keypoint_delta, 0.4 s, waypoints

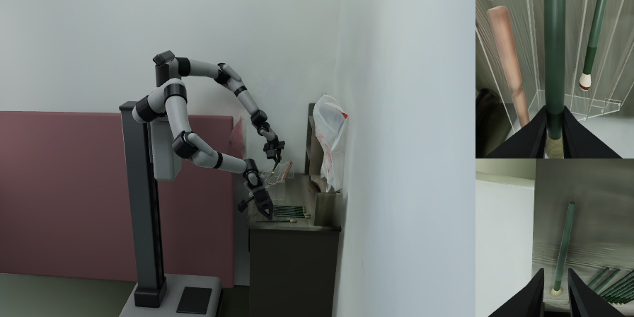R 134 832 1572, 37 93 2, -7 1 100, 22. L 201 732 1975, 26 95 15, -94 22 25, 13. Camera 865, 0 34 94, 100 0 0

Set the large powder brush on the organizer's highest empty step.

R500506501501501499500499508 L500509501516498496492503502
